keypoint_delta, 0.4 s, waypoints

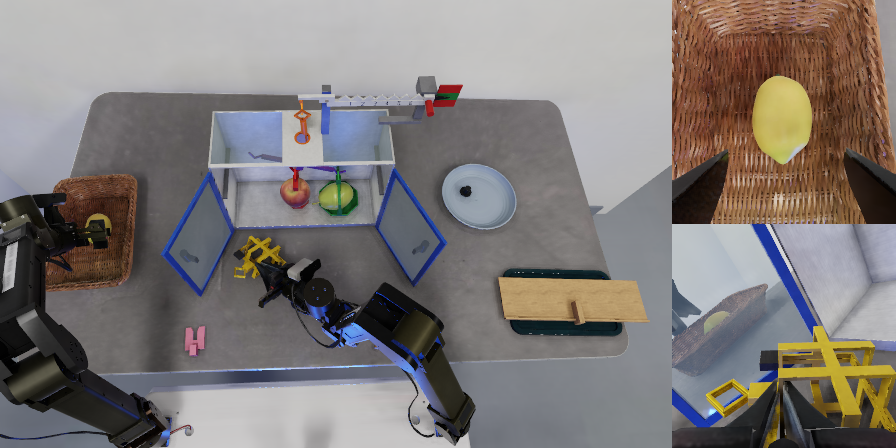R -126 926 320, -80 14 58, 57 50 66, 3. L -517 897 380, -5 86 50, 99 -1 12, 74. Camera 1002, 4 91 42, 100 -5 0

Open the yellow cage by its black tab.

R501496498494501489486502481 L500500500500500500500500500
